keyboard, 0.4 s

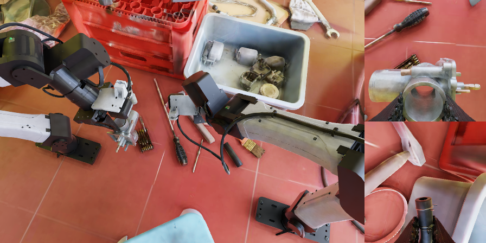R 50 612 355, -17 73 66, -6 -67 74, 14. L -157 532 238, 47 86 -20, -25 -9 -96, 33. Camera 728, 1 91 41, 100 -1 0

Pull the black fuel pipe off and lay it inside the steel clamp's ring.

R> d14 f40 w8 k2 e6 l1 x14 L> d7 r7 w16 k1 q13 l1 x33
